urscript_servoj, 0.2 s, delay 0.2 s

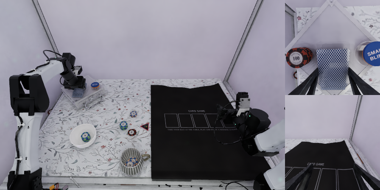R joints -3 91 13 71 -6 0, 378 -397 129, 99 7 -14, 6 -100 -2, 95. L joints 1 137 126 -55 1 1, 562 413 88, 38 0 -93, 0 -100 -1, 65. Camera -153 1 680, 74 3 -67, 2 -100 -2
servoj([-0.0456, 1.5829, 0.2339, 1.2405, -0.1067, 0.0004]) # right
rq_move(0) # right
servoj([0.0144, 2.3937, 2.1940, -0.9610, 0.0144, 0.0251]) # left
rq_move(79) # left

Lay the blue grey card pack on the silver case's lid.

servoj([0.0063, 2.3868, 2.1780, -0.9172, 0.0001, 0.0018]) # left
rq_move(112) # left
